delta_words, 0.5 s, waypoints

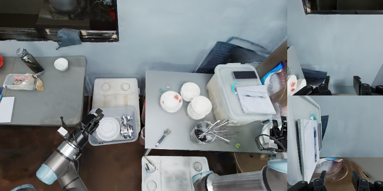R 775 801 297, 19 0 98, 0 -100 0, 53. L -137 739 281, 56 0 83, -1 -100 0, 48. Camera 1143, 7 89 46, 100 -8 0

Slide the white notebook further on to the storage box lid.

done
